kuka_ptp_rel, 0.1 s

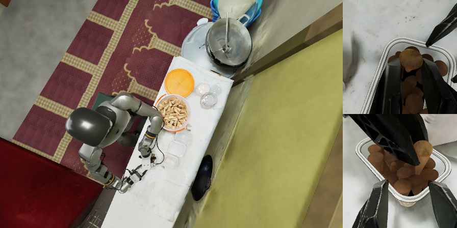R joints -18 -42 19 47 30 -33 77, 254 -172 51, 28 85 -44, 95 -32 0, 36. L joints -69 13 -89 8 -87 20 37, 273 -138 62, 49 -56 -67, -77 -64 -3, 16. Camera 249 171 1035, -2 4 -100, 86 50 0

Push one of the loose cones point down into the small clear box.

R: GRIP(35.0)
L: PTP_REL {A1 -0.15, A2 -0.70, A3 0.12, A4 1.17, A5 -0.75, A6 0.79, A7 -0.08}
L: GRIP(9.7)
